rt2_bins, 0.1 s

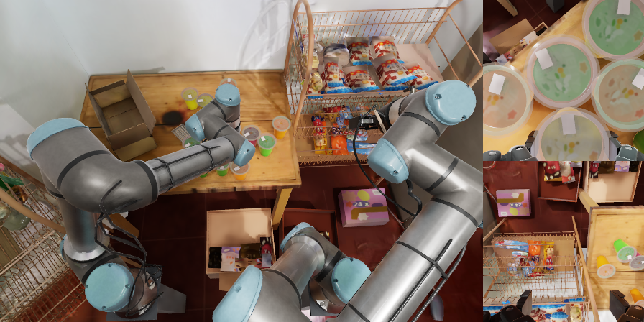R 371 -385 408, 47 1 -88, -1 100 1, 88. L 513 4 79, 0 0 -100, 62 79 1, 75. Camera -91 -28 1066, 48 -1 -88, -2 -100 0

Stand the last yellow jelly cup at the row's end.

0 128 128 128 128 128 128 0 128 128 133 128 128 128 152
